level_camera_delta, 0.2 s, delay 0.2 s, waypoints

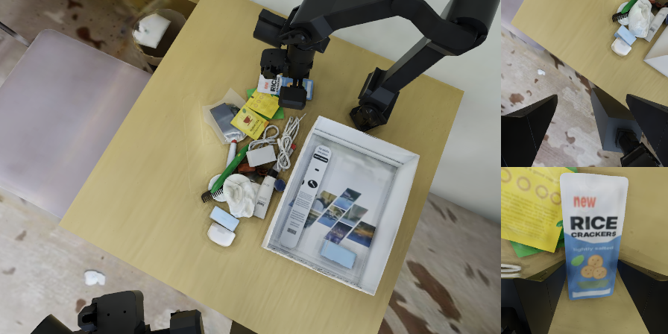R 110 761 395, -1 100 -3, 16 3 99, 60. L -157 551 -117, -4 97 24, 99 0 17, 86. Camera 774, 0 97 23, 100 0 0

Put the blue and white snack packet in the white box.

R509434481498489500497 L500500500499500500501
